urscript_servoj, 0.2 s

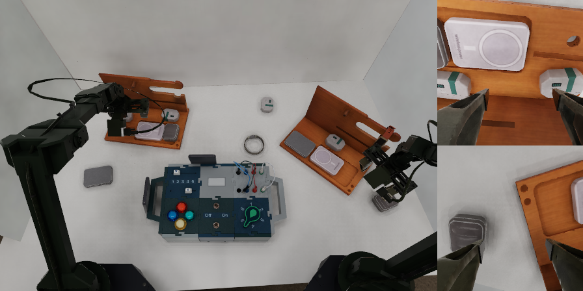R joints -28 11 40 4 35 -152, 274 -458 72, 4 0 -100, 87 48 4, 68. L joints 2 39 -4 -7 39 -172, 538 284 78, 27 -4 -96, 8 100 -2, 67. Camera -3 -1 871, 46 0 -89, -3 -100 -2
servoj([-0.4897, 0.1937, 0.6936, 0.0705, 0.6100, -2.6469]) # right
rq_move(1) # right
servoj([0.0378, 0.6770, -0.0723, -0.1192, 0.6840, -3.0103]) # left
rq_move(4) # left

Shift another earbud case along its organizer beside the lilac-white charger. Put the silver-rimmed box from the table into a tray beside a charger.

servoj([-0.6175, 0.1929, 0.6821, 0.1140, 0.6953, -2.7329]) # right
rq_move(0) # right
servoj([0.0916, 0.6972, -0.1129, -0.1068, 0.6987, -3.0123]) # left
rq_move(0) # left
